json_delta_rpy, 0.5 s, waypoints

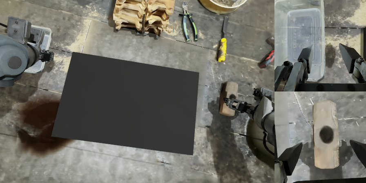R 482 -360 70, 42 -1 -91, -3 -100 0, 86. L 500 396 71, 41 19 -89, 7 -98 -18, 46. Camera 292 64 699, 22 -6 -97, 20 -97 10

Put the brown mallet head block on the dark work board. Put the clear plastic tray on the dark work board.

{"right": {"position": {"x": 22.4, "y": -2.5, "z": -44.2}, "rotation": {"roll": -0.2, "pitch": -0.2, "yaw": -0.1}}, "left": {"position": {"x": 24.3, "y": 15.3, "z": -42.5}, "rotation": {"roll": 1.1, "pitch": -0.4, "yaw": 0.0}, "grip": 0.45}}
